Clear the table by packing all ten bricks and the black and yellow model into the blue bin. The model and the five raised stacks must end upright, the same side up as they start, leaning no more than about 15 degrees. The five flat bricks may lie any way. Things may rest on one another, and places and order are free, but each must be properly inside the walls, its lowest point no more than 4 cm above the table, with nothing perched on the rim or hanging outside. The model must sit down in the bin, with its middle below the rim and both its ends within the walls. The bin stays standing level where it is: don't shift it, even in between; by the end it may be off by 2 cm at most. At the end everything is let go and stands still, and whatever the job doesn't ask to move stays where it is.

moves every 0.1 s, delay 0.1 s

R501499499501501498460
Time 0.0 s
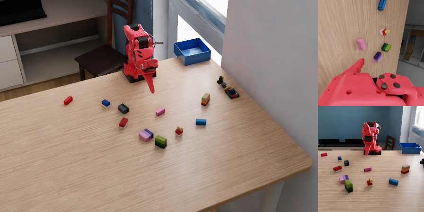C540 R497697501521564426477577560115

R503499498502502496460
R506498492509508490460
R509500488516515484460
R514505478526524479460
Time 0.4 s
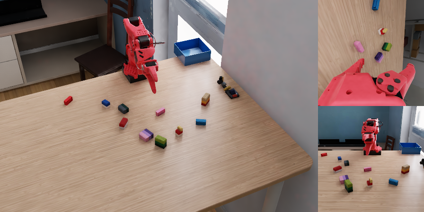C540 R499696499522568430494573569068

R519507470530531477466
R525510460533537479481
R528513455535540483493
R528515456531537488500
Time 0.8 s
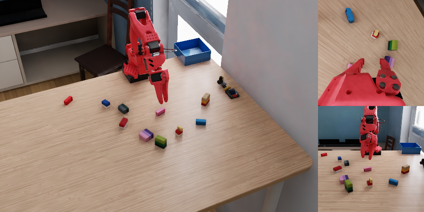C540 R506697485519584449547537580029

R527513459524533492500
R519511472516523495500
R514510480510516497500
R510508487506510498500
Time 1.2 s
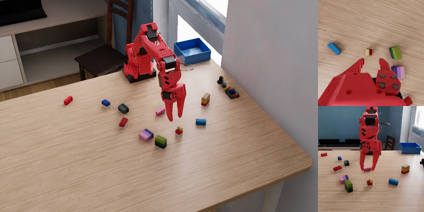C540 R514701472515593467577510562028

R506504494503505499500
R503502499
hold
R501501502
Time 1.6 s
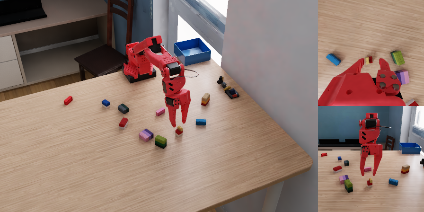C540 R516703469514594468582507557028

R501500502
R501500502
hold
hold
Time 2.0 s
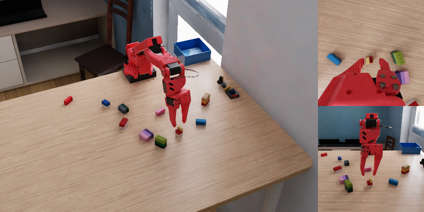C540 R516703469514594469582507557028

hold
hold
hold
R499505502501498501500
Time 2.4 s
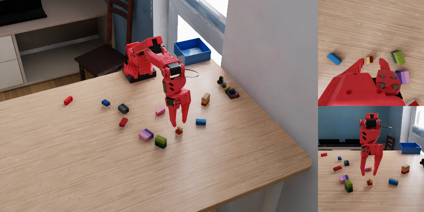C540 R516703469514594469582507557028

R498510503503497502500
R498514502502498502500
R499515499
R499515499
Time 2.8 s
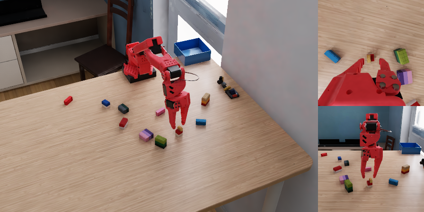C540 R516707470512595473581506559028

R500512498
R497510497
R494507496500501500500
R495503496499501500472
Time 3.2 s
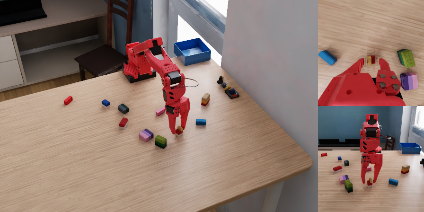C540 R516711470512596474580506560028

R497502497499501500472
R498499497498501499483
R498499497498501499486
R498498496498501499486
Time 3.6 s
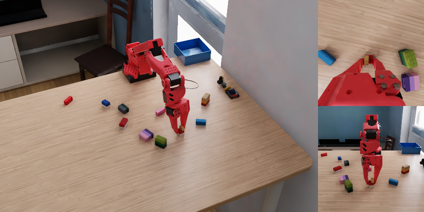C540 R516712470512596474580506560016

R498500498499501500486
R498499497
hold
hold
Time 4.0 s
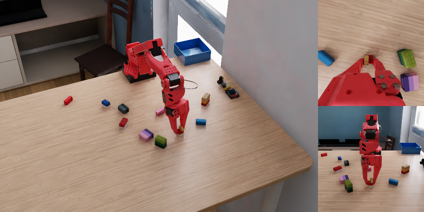C540 R515712470512596474580507559016

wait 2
R501491500
R501484500499499500490
R505473510500498500490
R510464520502497500490
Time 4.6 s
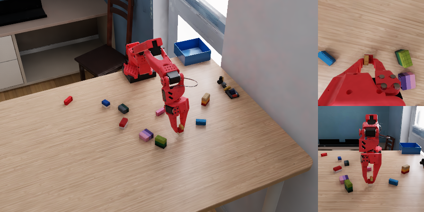C540 R515708470512595472580507559016

R518468541502491499490
R526478559501486498490
R524488573500481498490
R521493580500478497490
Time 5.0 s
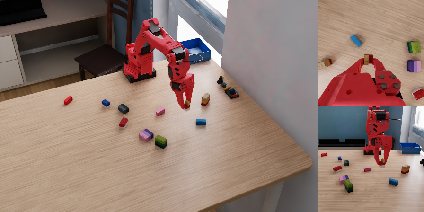C540 R522698486516596476572505570016

R514499577502478498490
R509499569502478499490
R504500559503479500490
R502500556503478501490
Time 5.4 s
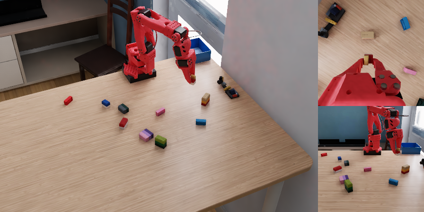C540 R527697516525596485547502588016

R502501550503479501490
R502501547503479501490
R507500546502479500490
R511499546502478500490
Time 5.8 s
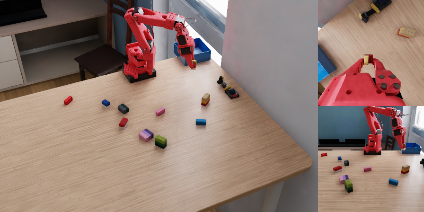C540 R530697536529595496519499598016

R512500548502479501490
R513501550502479502490
R513503555502479502490
R514503560502479501490
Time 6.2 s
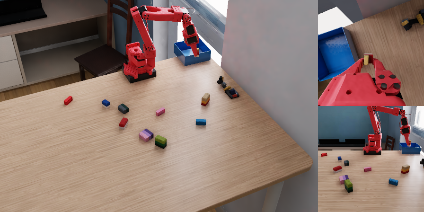C540 R534697556527596507489496599016

R510504559501481502490
R505505554500484503490
R501505539499489503490
R499504525499493503490
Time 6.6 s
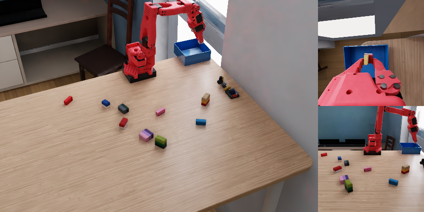C540 R540698578525596516465494593016

R498503512499497502490
R497502505
R497501501
R497501501
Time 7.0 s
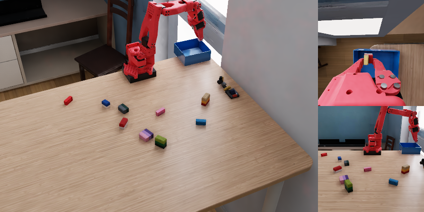C540 R540699583523596517461493592016

R497501501
R497501501
R498500501
hold
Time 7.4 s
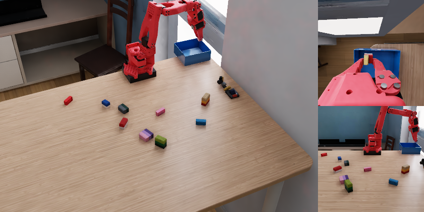C540 R540699583522596516461494592016

hold
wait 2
R498507500
R497514500500500501490
R497521500
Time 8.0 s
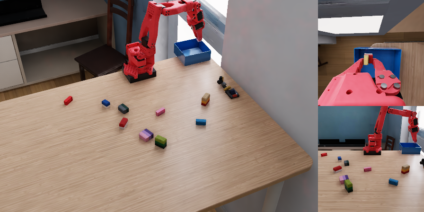C540 R539700583521597515461494592016

R499524500
R499523499
R500519500
R505511500500500499506
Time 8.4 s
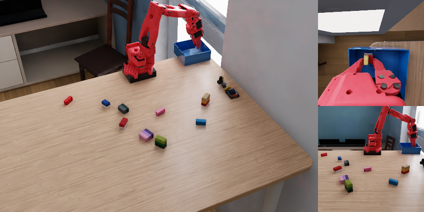C540 R538709583521597515461494592016

R510505499
R507505499500500499508
R503505498
R501504498500500499514
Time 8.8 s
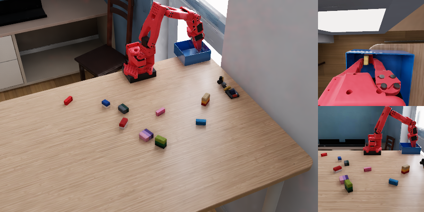C540 R539711584520597515461494592016

R502503498500500499506
R501502498
R502501498
R502501498
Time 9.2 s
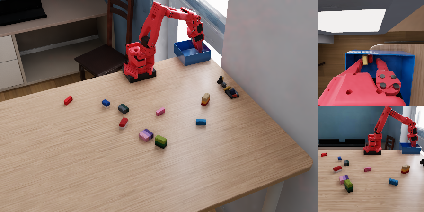C540 R539712584520597515461494592023

R502501498
hold
hold
hold
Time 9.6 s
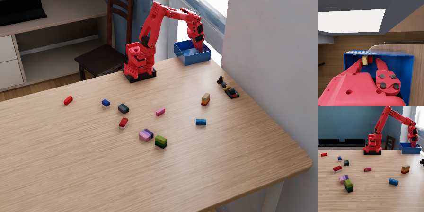C540 R540712583521597515461494592022

hold
R500492503501500499500
R499484505
R501471502
R503461498
R505467492499493497500
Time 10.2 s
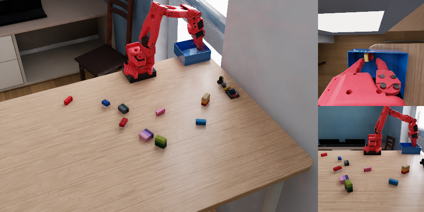C540 R540706583520597515461494592022

R505478485496486496500
R507490472492479496515
R509497464489471495514
R509501459487468498510
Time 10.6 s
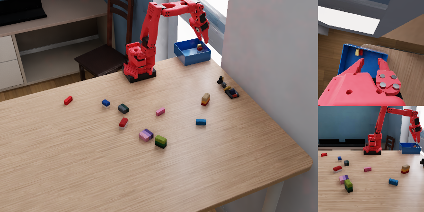C540 R543698575522597513437505577030

R509500458487466499500
R511499457488466499500
R513500457488466500500
R514500456489466501500
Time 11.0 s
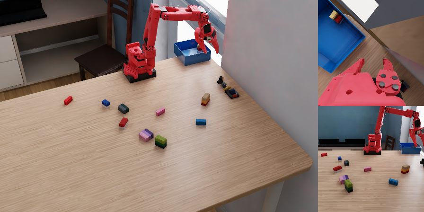C540 R548699557522598505407519532036

R514499455489466502500
R514501453490466503500
R514503452491466503500
R512509457492471504500
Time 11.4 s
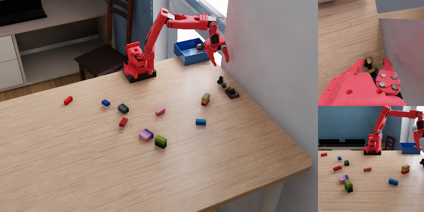C540 R554699538519598499405518476036

R510512462494476503500
R507513473495483501500
R506512482497491498500
R503508493498496499500
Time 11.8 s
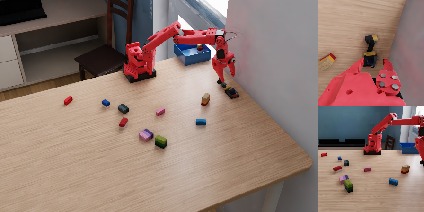C540 R558704525517598495417512446036

R499506498500499501500
R499502501
hold
hold
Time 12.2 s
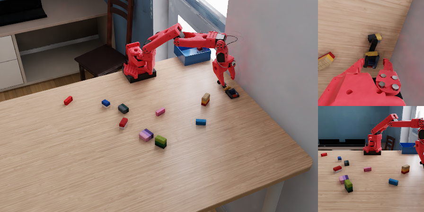C540 R558706523517598495418511444036

hold
hold
R501505500
R501511500500499501500
R500514501
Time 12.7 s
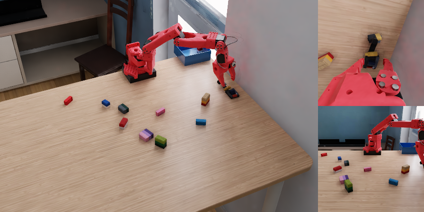C540 R558707523517598495418512444036

R500516500
R499511500
R498508500
R499504501500500500465
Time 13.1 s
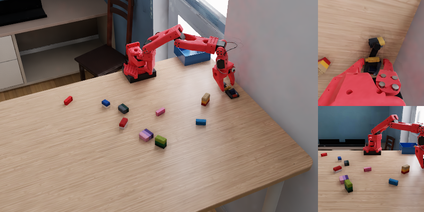C540 R558712523516599496418511443036

R500501500500500500465
R500500500500500500476
R500499500500500500476
R500499500500500500476
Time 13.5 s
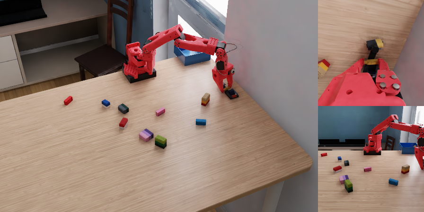C540 R558713523516599496418511443026

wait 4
R501492500
R502484500500500498490
R500471506500504498490
R498461512501506498490
R492464524504516500490
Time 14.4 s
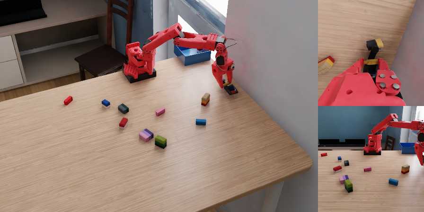C540 R557706524516599496416511447026

R485476537507524505490
R479489545508529507490
R479496546506534506490
R477499545504536507490
